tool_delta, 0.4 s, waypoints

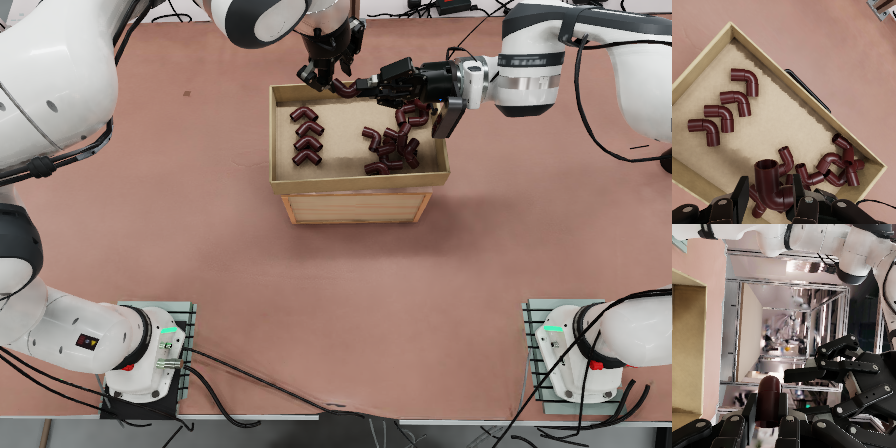R 35 645 488, -100 -3 -9, 4 -100 -6, 22. L -10 616 488, 13 98 12, 70 -18 70, 40. Camera 1047, -2 95 32, 100 2 0

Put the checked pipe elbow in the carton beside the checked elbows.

R502500500502497419479 L502495467501500532499
